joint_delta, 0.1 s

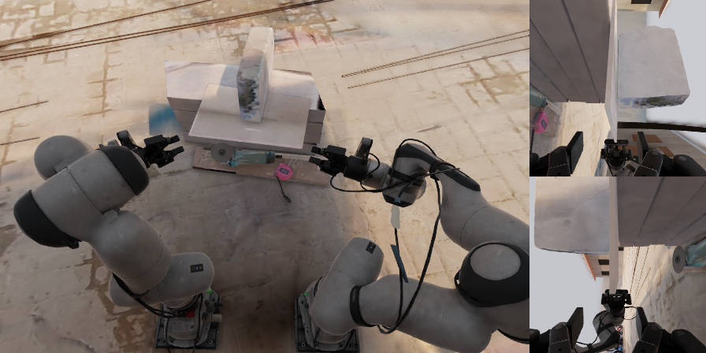R joints 56 -43 -89 -154 55 120 -49, 417 -176 309, 34 94 0, 0 1 -100, 59. L joints 12 6 32 -142 -78 79 59, 449 276 313, 47 -88 -1, 0 0 100, 60. Camera -140 -28 1172, 48 1 -88, 2 -100 0

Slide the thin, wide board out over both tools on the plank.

done
